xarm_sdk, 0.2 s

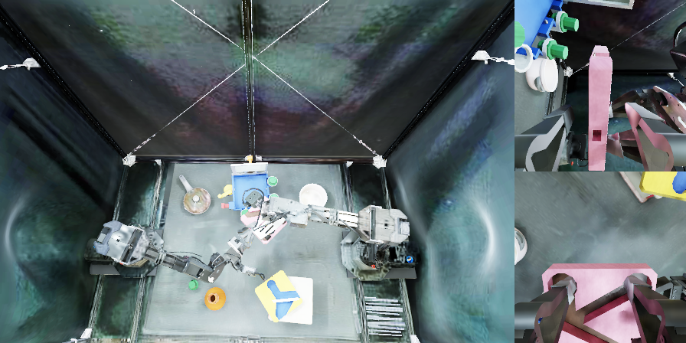R 52 -84 232, -3 -3 -100, -71 71 0, 53. L 58 -17 227, 71 -70 0, 0 0 100, 56. Camera -188 -37 1241, 41 1 -91, 1 -100 -1
right.set_servo_cartesian([51.9, -84.0, 232.1, -180.0, -2.5, -135.1])
right.set_gripper_position(769)
left.set_servo_cartesian([57.8, -16.9, 226.9, 90.1, -0.3, 45.4])
left.set_gripper_position(809)

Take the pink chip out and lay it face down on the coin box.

right.set_servo_cartesian([51.4, -84.5, 230.9, -179.9, -2.7, -135.1])
right.set_gripper_position(528)
left.set_servo_cartesian([56.4, -18.0, 226.8, 89.9, -0.8, 45.1])
left.set_gripper_position(761)
